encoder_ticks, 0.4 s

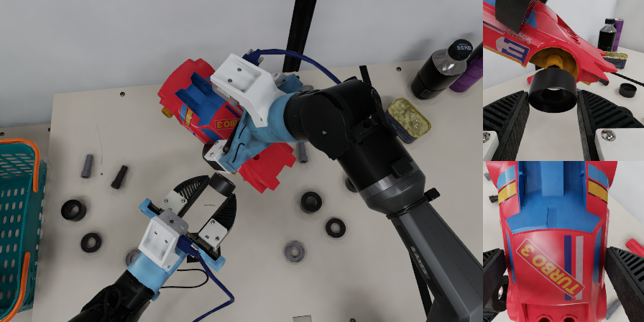R joints 23 100 -99 17 61 -29, 408 -52 228, 39 44 -81, 73 -68 -1, 95. L joints -46 91 -28 0 -50 0, 317 -13 159, 72 -68 -15, -68 -73 1, 44. Camera 169 -44 723, 33 -3 -94, -11 -99 -1
2304,3182,921,2237,2741,1723,95,1527,3079,1726,2045,1482,2044,44

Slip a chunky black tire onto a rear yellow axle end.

2304,3182,921,2237,2741,1723,54,1530,3091,1710,2049,1475,2042,30
